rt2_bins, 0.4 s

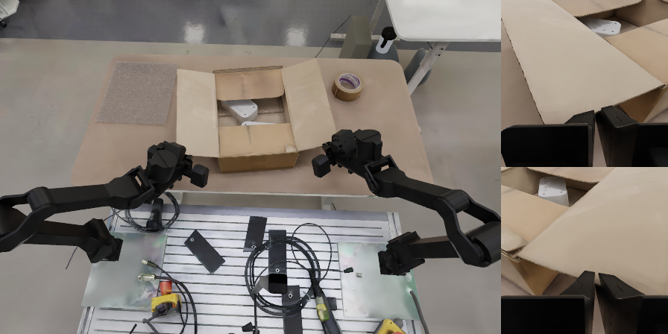R 329 -216 107, 69 53 -49, 61 -80 0, 0. L 272 186 112, 80 -33 -50, -38 -92 0, 0. Camera -152 -21 904, 44 3 -90, 5 -100 -1

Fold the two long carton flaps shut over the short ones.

0 128 137 144 125 131 136 254 130 119 143 131 131 121 255
